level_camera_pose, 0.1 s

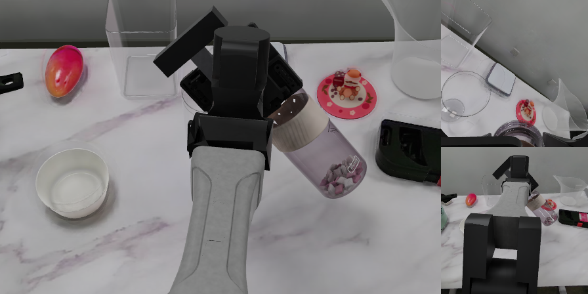R 59 589 518, 7 46 88, 75 -61 26, 66. Camera 813, 0 81 58, 100 0 0
R515647379507546588575439526066

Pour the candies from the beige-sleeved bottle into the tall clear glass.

R513644383510551586564431534025
